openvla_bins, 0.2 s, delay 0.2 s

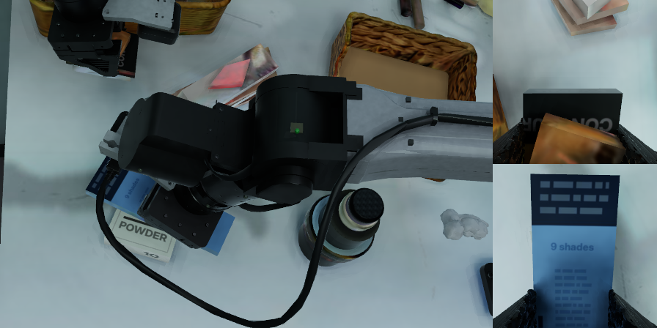R -86 40 673, -49 22 84, 40 -80 44, 47. L -156 -131 733, 11 41 90, -5 91 -41, 52. Camera 733, 23 -39 -89

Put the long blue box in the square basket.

160 109 118 129 125 123 117 128 128 128 128 128 128 130
